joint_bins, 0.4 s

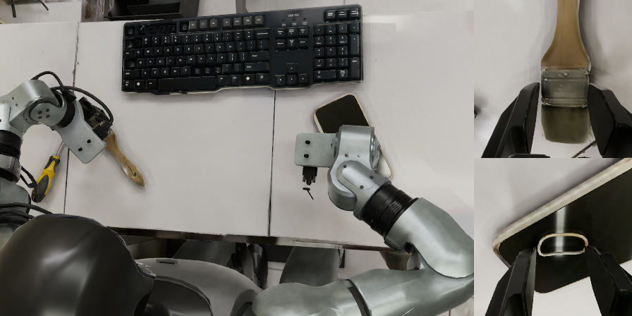R joints -41 -62 53 -23 -11 54 66, 202 -203 28, -2 0 -100, 100 -8 -2, 37. L joints -56 62 -51 48 24 -58 -67, 239 265 18, -15 -10 -98, -67 74 2, 37. Camera 146 -200 848, 6 23 -97, 5 -97 -23

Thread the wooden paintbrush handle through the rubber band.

141 127 108 117 140 123 123 103 134 136 131 108 114 147 116 76
